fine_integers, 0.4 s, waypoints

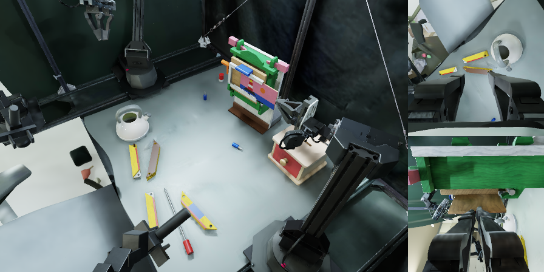R 229 -130 220, -17 99 0, -1 0 -100, 0. L -151 293 366, -34 -35 -88, 58 66 -48, 30. Camera -311 -529 794, 35 55 -76, 84 -55 -1
22874,-13034,21998,-15679,-1265,1387,0,-15091,29340,36636,-10192,-26790,6785,2970

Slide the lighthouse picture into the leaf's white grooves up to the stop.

22923,-11869,21998,-15688,-1303,1388,0,-15073,29358,36565,-10348,-26822,6752,3046
